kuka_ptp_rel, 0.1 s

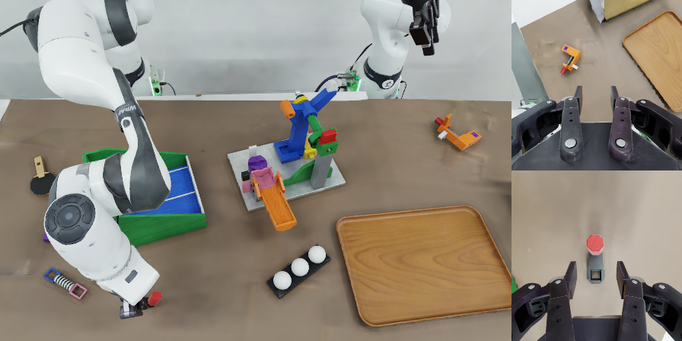R joints 5 49 7 -59 -1 109 -86, 755 -257 64, -1 7 -100, 99 14 0, 46. L joints -37 -39 -3 -128 26 84 -94, 329 355 365, 16 45 -88, 89 -45 -7, 38. Camera 1030 -45 896, -58 3 -82, 2 100 2

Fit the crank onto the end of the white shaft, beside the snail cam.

R: PTP_REL {A1 -0.04, A2 0.00, A3 0.05, A4 0.00, A5 0.00, A6 0.00, A7 0.00}
R: GRIP(45.9)
L: PTP_REL {A1 1.78, A2 -1.22, A3 0.16, A4 -0.87, A5 -0.78, A6 1.54, A7 -4.05}
L: GRIP(38.2)
